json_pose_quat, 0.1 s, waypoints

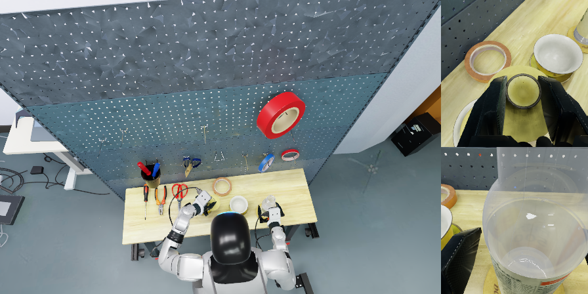R 288 -198 93, 95 10 -28, 11 -99 0, 81. L 306 67 156, 51 -65 -56, -78 -62 1, 28. Camera -92 25 1321, 51 -1 -86, -5 -100 -2
{"right": {"position": [0.288, -0.198, 0.093], "rotation": [0.031, -0.798, -0.045, -0.600], "gripper": 0.081}, "left": {"position": [0.306, 0.067, 0.156], "rotation": [0.207, 0.796, -0.383, 0.419], "gripper": 0.028}}

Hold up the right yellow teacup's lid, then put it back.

{"right": {"position": [0.273, -0.200, 0.092], "rotation": [0.028, -0.799, -0.046, -0.599], "gripper": 0.082}, "left": {"position": [0.307, 0.056, 0.155], "rotation": [0.206, 0.799, -0.381, 0.417], "gripper": 0.000}}
